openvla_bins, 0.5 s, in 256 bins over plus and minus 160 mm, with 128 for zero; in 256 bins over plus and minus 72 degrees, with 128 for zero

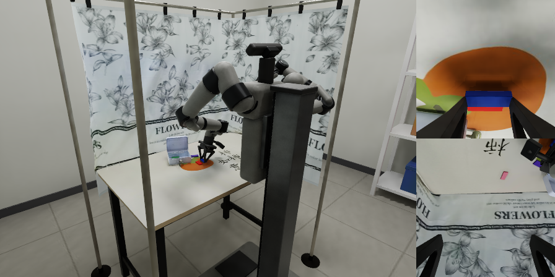R 229 -219 1382, -39 65 65, -76 17 -63, 89. L -25 114 1416, -25 95 19, 51 29 -81, 43. Camera 618, 0 -94 -34

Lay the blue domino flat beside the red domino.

128 128 128 128 128 128 253 124 133 132 128 126 128 101
